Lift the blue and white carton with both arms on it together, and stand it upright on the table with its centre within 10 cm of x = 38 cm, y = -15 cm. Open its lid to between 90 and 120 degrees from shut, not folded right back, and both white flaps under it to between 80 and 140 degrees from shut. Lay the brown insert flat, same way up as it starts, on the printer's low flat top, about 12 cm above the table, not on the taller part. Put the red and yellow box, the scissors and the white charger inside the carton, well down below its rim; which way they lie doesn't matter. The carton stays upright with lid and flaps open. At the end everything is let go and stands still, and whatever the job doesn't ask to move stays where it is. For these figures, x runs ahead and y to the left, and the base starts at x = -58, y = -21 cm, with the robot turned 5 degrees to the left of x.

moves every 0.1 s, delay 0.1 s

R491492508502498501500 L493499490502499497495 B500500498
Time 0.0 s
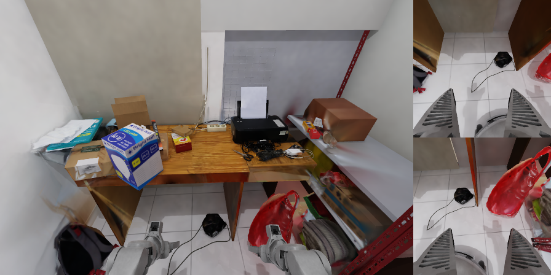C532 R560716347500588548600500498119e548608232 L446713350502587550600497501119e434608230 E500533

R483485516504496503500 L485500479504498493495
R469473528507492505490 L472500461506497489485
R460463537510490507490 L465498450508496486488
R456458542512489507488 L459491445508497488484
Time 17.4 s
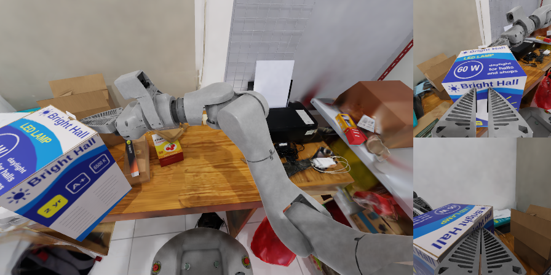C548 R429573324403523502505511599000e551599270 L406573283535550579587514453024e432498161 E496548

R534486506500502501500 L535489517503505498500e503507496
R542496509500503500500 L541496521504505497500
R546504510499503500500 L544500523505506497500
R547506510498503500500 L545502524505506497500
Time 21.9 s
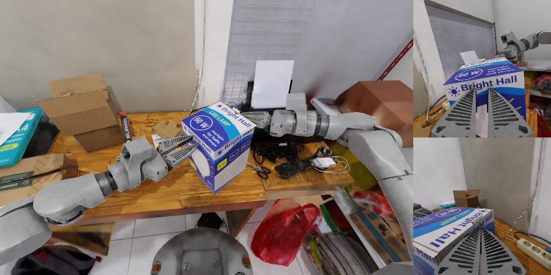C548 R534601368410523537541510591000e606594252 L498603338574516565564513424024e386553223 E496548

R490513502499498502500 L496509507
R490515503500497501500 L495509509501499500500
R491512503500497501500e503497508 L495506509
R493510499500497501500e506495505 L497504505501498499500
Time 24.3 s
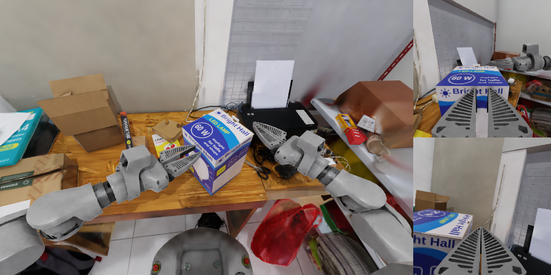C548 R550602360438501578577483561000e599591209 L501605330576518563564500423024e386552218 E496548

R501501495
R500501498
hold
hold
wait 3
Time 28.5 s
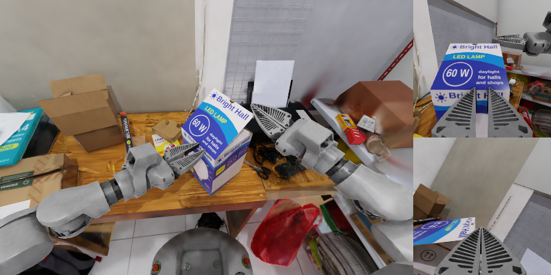C548 R540575351439497579569448551000e601584199 L504605332575518563565500424024e387555220 E496548

R511494509496497500500
R513506514488492505500
R511517516482488508500
R510524517479486508500
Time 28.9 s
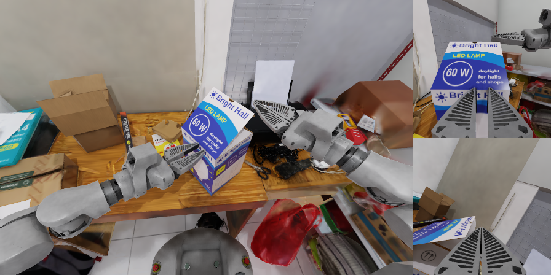C548 R542575354432503574566457562000e606585206 L504605332575518563565500424024e387555220 E496548

R508525515478485508500
R504526513478485507500
R501527512478485507500
R489519501484483504500
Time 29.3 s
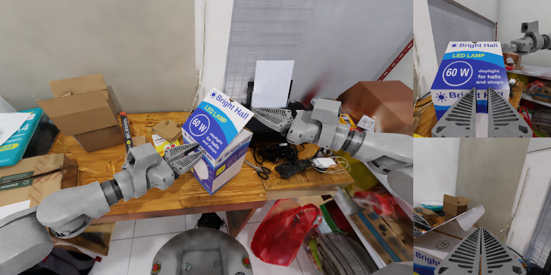C548 R543587357417514554553488584000e617585225 L504605332575518563565500424024e387555220 E496548

R480509493491482502500
R469501484497481501500
R463497479500480500500
R463491479502480500500
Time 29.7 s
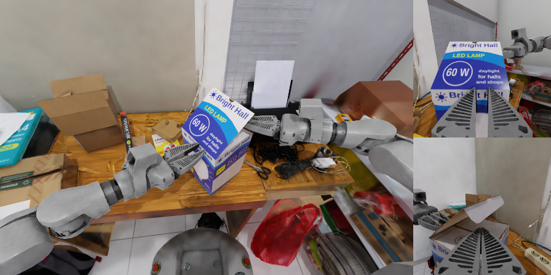C548 R533594351406518528529502596000e621583242 L504605332575518564565500424024e387555220 E496548

R467488481502481499500
R477478487502486497500
R484470492501489494500e515476532
R484467489500492492500e521467526
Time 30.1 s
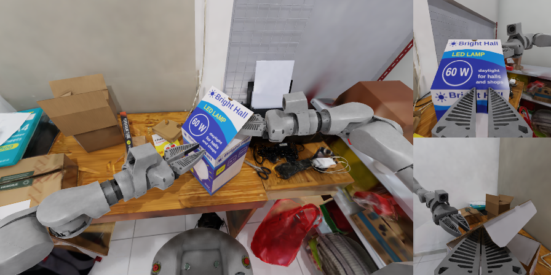C548 R520589343402520506506501600000e621581255 L504605332575518564565500424024e387555219 E496548

R486467489501495490500
R483471485501497489500 L494500491
R481473484501499488500 L487500483
R482480485500500489500 L492504470499497500500
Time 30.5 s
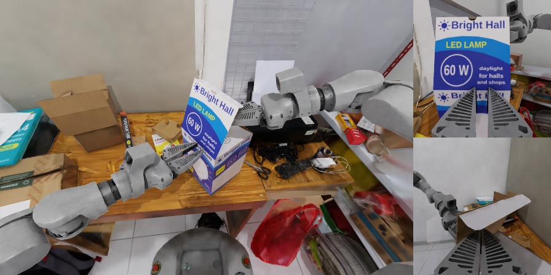C548 R513578337406533500500501600000e627570263 L502604332575517564565501424024e387554217 E496548

R485485486500500490500 L499507464499494500500
R485489487501500491500 L517506458499487499500
R484491486501499491500e493496524 L529506456499481499500
R484491486500499491500e489500529 L533502462499480499500e535535453
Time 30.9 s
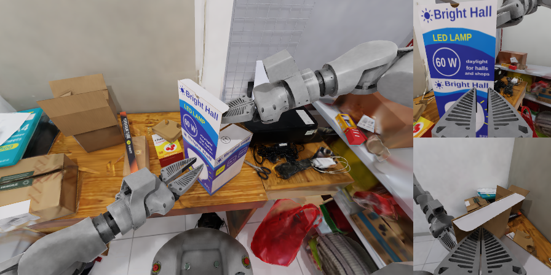C548 R507574331411546500500501600000e629562270 L505607317566518573575500433024e391554205 E496548

R484488488501500492500 L528500473500482500500e543538453
R492494497498500493500 L523498499501489500500
R500503506494499493500 L519497519501495500500
R505511517488499489500 L518497529
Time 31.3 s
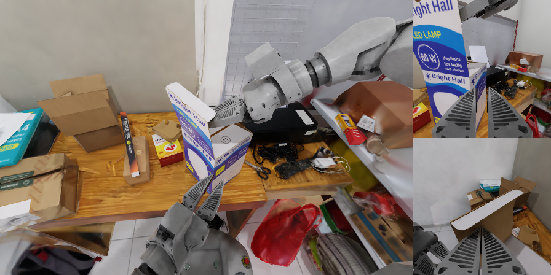C548 R502575327417556497499505600000e624561282 L517608309551518584586499449024e405568191 E496548

R507515524484499486500 L521497529
R506510529484499485500 L519496528
R505510530483500484500 L516497526
R503508526484501484500e467459547 L509498516
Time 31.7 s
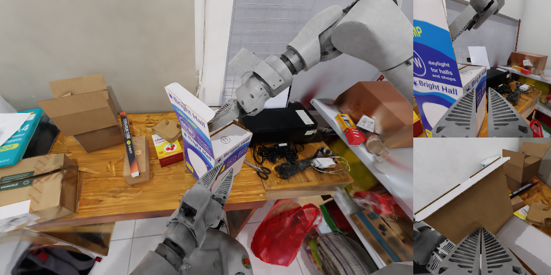C548 R505586334431569479501530595000e614555300 L524607319550518585586499450024e414580194 E496548

R501505524486502485500e468457540 L503499507
R500502524488505482500
R497505522489507478500
R493502514491508478500
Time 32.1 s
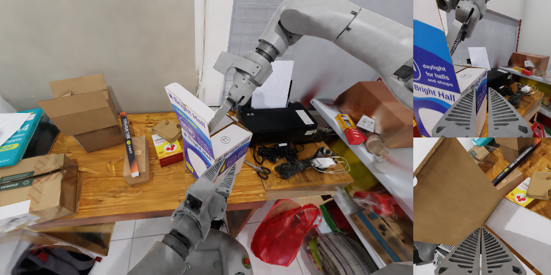C548 R507595341449579465516548586000e599540315 L526607321549517585587499450024e416583196 E496548

R490496511495509479500
R492490516500508483500
R492488515501505488500
R495493507500502494500
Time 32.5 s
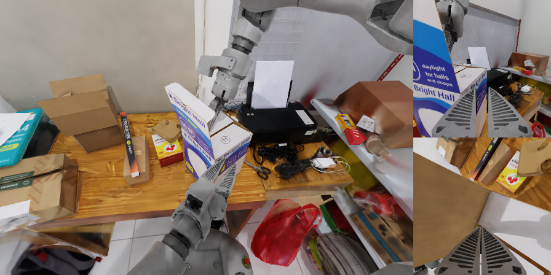C548 R506598344468587462538548579000e583519322 L526607321550518585586500450024e416583196 E496548

R495494501
R497495499
R499496500
R499496500
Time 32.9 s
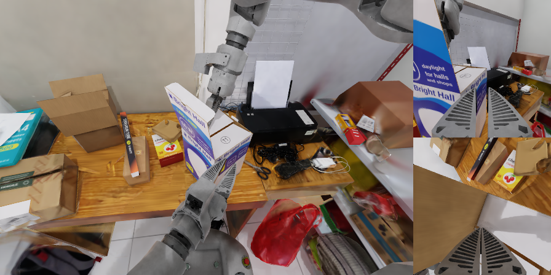C548 R505597345471588463540547579000e578516323 L526607321550518585586500450024e416583196 E496548

R499497500
R499498499
hold
hold
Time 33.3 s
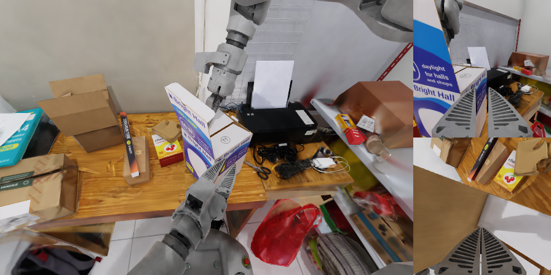C548 R505596345471588462541547578000e578516323 L526607321550518585586500450024e416583196 E496548

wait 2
R501507502499501499500 L498500502
R502514503 L497500505
R504522503498501498500 L495500507
R505525504e493501501 L495500507
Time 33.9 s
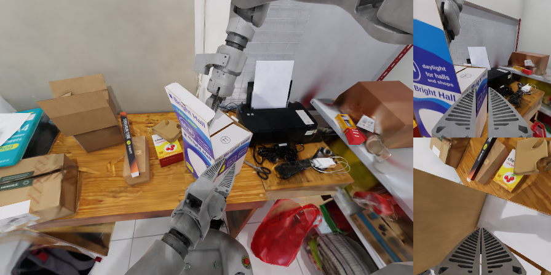C548 R505599345471588462542548577000e577516323 L525607322550518585586500449024e416583196 E496548

R502520501e494497501 L497500504
R497511503 L499500502
R497510500
R497512497e495498501
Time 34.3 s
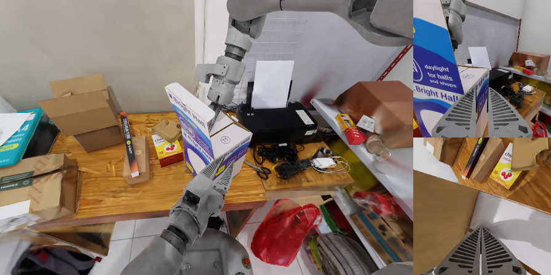C548 R506605346472588461543548577000e576517323 L525607323550518585586500449024e416584196 E496548

R499508494e499493499
R504502497
R506499495
R507499495
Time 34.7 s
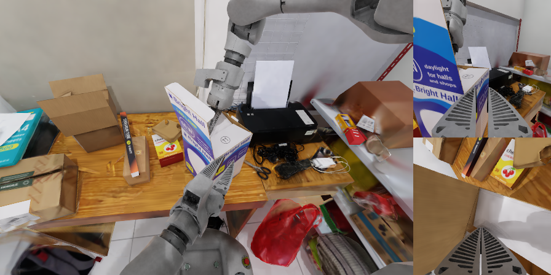C548 R506608343472588461543548577000e577515323 L525607323550518585586500449024e416584196 E496548

R504493496e501482497
R501487496e496477497 L498500501
R500482497 L497500502
R500482495 L497499502
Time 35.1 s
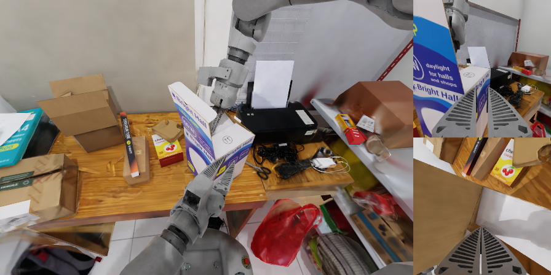C548 R507604343471588462543548577000e579509322 L525607323550518585586500449022e416584196 E496548

R504482493
R506480492e501476494
R509479487e506471491
R511479484
